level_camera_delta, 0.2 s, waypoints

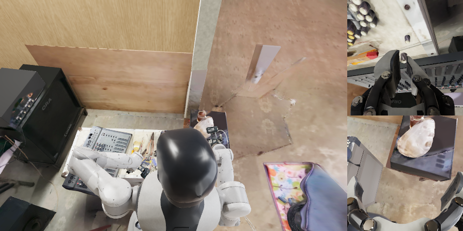R 283 1171 638, -11 58 81, 99 -1 14, 126. L -261 1350 473, -24 96 13, -47 0 -88, 8. Camera 1410, 2 82 57, 100 -3 0

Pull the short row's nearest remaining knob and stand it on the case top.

L516533493500501500492
